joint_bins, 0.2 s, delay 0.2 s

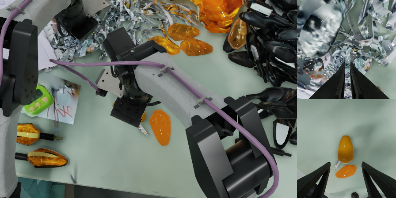R joints 38 113 79 -56 0 -35, 283 -4 52, 1 0 -100, 96 -29 1, 70. L joints -7 132 104 -54 0 29, 473 169 32, 14 -3 -99, -58 -81 -6, 10. Camera 4 -3 839, 36 -4 -93, 13 -99 9

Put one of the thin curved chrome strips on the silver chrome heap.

128 130 126 132 128 128 201 128 128 128 128 128 128 0
